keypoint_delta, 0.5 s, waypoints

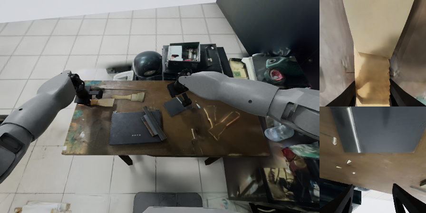R 80 722 504, -17 93 32, -89 -1 -46, 51. L -407 779 470, 1 100 5, -1 5 -100, 39. Base. Head 0 60. Camera 799, 0 87 49, 100 0 0

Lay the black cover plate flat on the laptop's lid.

R489536520505501499497500495 L503496501500501476501499523 B500500500 E500501
